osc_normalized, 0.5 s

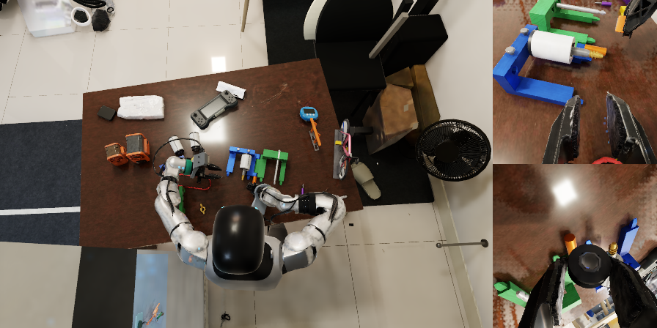R 235 -26 69, 38 33 -86, 31 83 45, 36. L 292 111 67, -6 -91 -41, -100 5 3, 26. Camera 1 -12 1078, 31 2 -95, 1 -100 -1

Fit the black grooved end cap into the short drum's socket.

[0.015, 0.151, -0.085, 0.027, -0.097, 0.088, 1.00, -0.006, 0.001, -0.001, -0.002, 0.002, -0.005, 0.33]
